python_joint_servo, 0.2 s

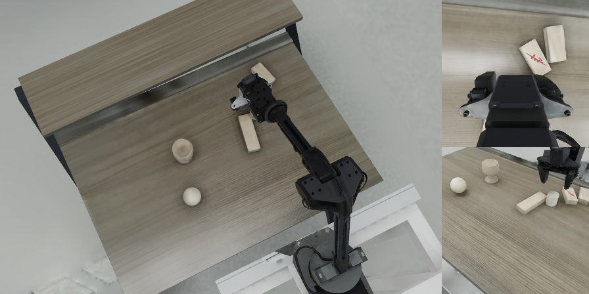R joints 1 24 1 -7 51 0, 413 -1 57, 24 -8 -97, 8 -99 10, 56. Camera 50 240 1099, 26 -12 -96, -42 -91 0
arm.servo_j([0.021, 0.411, 0.010, -0.118, 0.897, -0.002])
arm.gripper.move(0.056)

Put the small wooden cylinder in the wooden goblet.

arm.servo_j([0.007, 0.421, -0.002, -0.095, 0.934, -0.027])
